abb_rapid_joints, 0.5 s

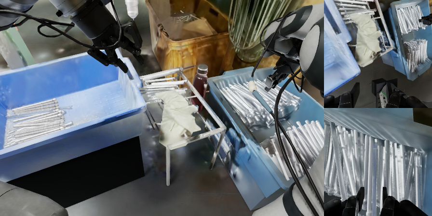R joints 10 14 -27 -117 16 133 -62, 585 -454 205, 11 8 -99, 56 -83 -1, 36. L joints -15 -37 0 -132 -31 101 -10, 341 84 488, 0 -52 -85, -1 -85 52, 51. Camera -106 -11 820, 67 3 -74, 4 -100 0
T_ROB_R: MoveAbsJ [9.7,13.8,-26.9,-117.3,16.3,132.8,-61.7], vmax, fine, tool0;
T_ROB_R: g_MoveTo 35.7;
T_ROB_L: MoveAbsJ [-14.6,-37.3,0.4,-132.0,-30.8,101.1,-10.2], vmax, fine, tool0;
T_ROB_L: g_MoveTo 50.5;

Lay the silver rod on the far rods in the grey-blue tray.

T_ROB_R: MoveAbsJ [9.8,8.2,-28.2,-117.4,11.8,127.9,-59.6], vmax, fine, tool0;
T_ROB_R: g_MoveTo 35.0;
T_ROB_L: g_MoveTo 50.2;
